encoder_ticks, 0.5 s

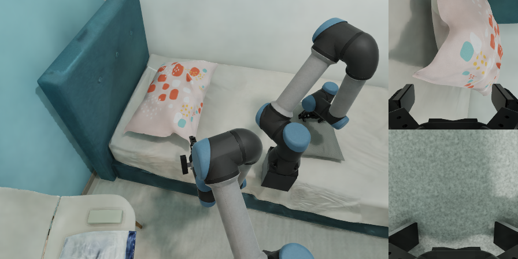R joints -315 -60 139 -170 -90 -52, -176 -618 472, 0 0 -100, -99 -12 0, 85. L joints -235 -36 119 -241 -99 -86, 454 -228 595, 40 -83 -38, 16 -34 93, 85. Camera 275 479 1679, 14 -59 -80, -97 -23 0
-1534,1371,3634,114,1024,1460,85,-622,1644,3406,-698,927,1066,85

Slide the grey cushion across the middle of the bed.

-1468,1369,3649,100,1024,1542,85,-622,1644,3406,-698,927,1066,85
